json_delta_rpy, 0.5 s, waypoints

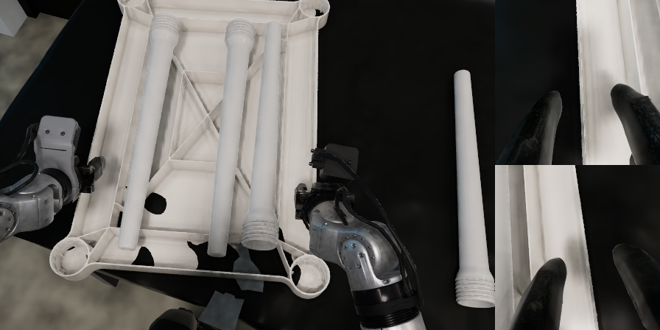R 364 -49 69, 60 18 -78, 29 -96 0, 37. L 280 308 68, 64 20 -74, 28 -96 -1, 37. Camera 89 -38 714, 39 15 -91, 35 -94 0

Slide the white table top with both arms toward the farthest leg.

{"right": {"position": {"x": 0.1, "y": 0.2, "z": 0.2}, "grip": 0.50}, "left": {"position": {"x": -0.2, "y": 7.8, "z": 1.0}, "rotation": {"roll": 1.1, "pitch": 0.1, "yaw": 0.3}, "grip": 0.51}}
